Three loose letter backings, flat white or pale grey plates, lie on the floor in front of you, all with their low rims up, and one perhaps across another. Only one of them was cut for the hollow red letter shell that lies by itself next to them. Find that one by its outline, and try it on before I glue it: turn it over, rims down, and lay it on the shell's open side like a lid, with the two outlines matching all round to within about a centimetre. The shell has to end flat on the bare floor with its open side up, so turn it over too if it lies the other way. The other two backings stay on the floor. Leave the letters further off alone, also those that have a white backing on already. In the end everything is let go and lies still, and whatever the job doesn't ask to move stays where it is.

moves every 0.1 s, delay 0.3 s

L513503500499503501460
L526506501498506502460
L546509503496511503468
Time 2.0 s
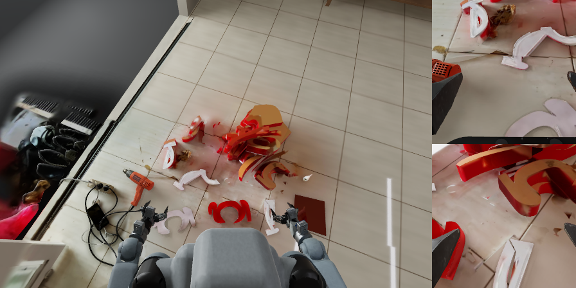C565 R590817307475561576595501531102e616723173 L425813309520559578596502473102e414730168

L558512504495514504488
L567513504495516503500
L570515504494516504500
L570516504494516504500
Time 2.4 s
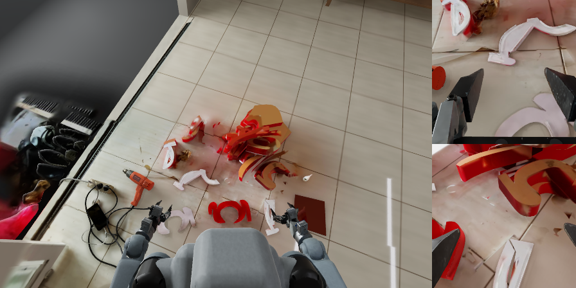C565 R590817307475561576595501531102e616723173 L437817309525564572593505463062e412733172

L572515505495517504500
L569519504494517504500
L568522504494516504500
L566524504494516504500
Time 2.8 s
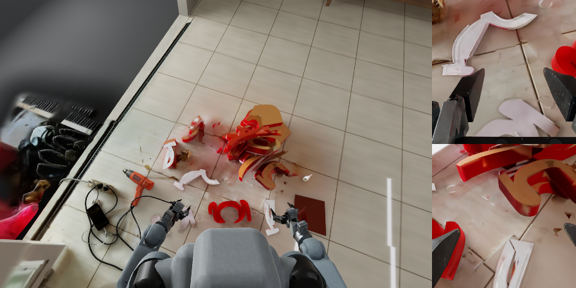C565 R590817307475561576595501531102e616723173 L463824311535572559582507443061e407742185

L567526502494516504500
L561530503494516505500
L559533502494516504500
L543533502495513504500
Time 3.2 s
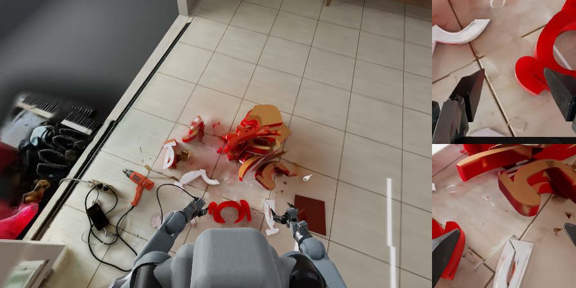C565 R590817307475561576595501531102e616723173 L490834312542580543566506425061e410756205

L531533501495510504500e536519524
L517528500496507503500e526512515
L509522500497505502500
L500513500498502501500
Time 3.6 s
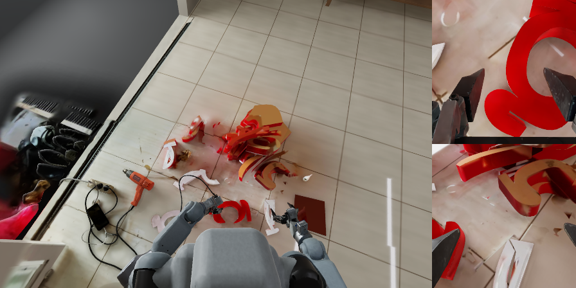C565 R590817307475561576595501531102e616723173 L511846313545585528549503413061e420766223

L501504500
hold
hold
hold
